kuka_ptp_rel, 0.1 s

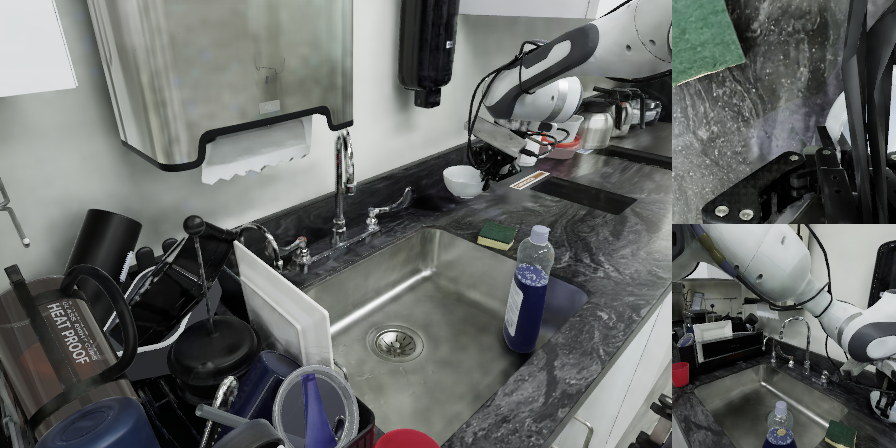R joints -38 56 8 -67 2 136 53, 703 -422 231, 26 0 -97, 97 1 26, 6. Camera 167 522 668, 67 -57 -47, -66 -75 -2

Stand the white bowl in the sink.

PTP_REL {A1 0.03, A2 0.05, A3 -0.03, A4 0.09, A5 0.02, A6 -0.03, A7 -0.01}
GRIP(0.0)
